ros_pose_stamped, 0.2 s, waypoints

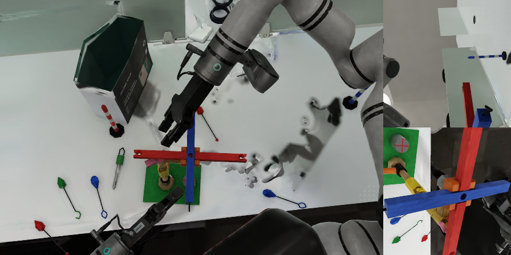R 341 -45 389, -13 74 -66, -79 33 52, 40. L 248 3 295, 16 -99 -4, 5 5 -100, 28. Camera 124 49 1017, 30 -20 -93, -57 -82 0
right_pose: {position: {x: 0.3414, y: -0.0450, z: 0.3890}, orientation: {x: -0.430, y: 0.805, z: 0.389, w: 0.129}}
right_gripper: {position: 0.0403}
left_pose: {position: {x: 0.2481, y: 0.0026, z: 0.2953}, orientation: {x: -0.040, y: 0.721, z: -0.688, w: 0.075}}
left_gripper: {position: 0.0282}

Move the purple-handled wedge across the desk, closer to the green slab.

right_pose: {position: {x: 0.3540, y: -0.0767, z: 0.3749}, orientation: {x: -0.394, y: 0.831, z: 0.361, w: 0.152}}
right_gripper: {position: 0.0413}
left_pose: {position: {x: 0.2487, y: 0.0041, z: 0.2949}, orientation: {x: -0.042, y: 0.722, z: -0.687, w: 0.077}}
left_gripper: {position: 0.0288}
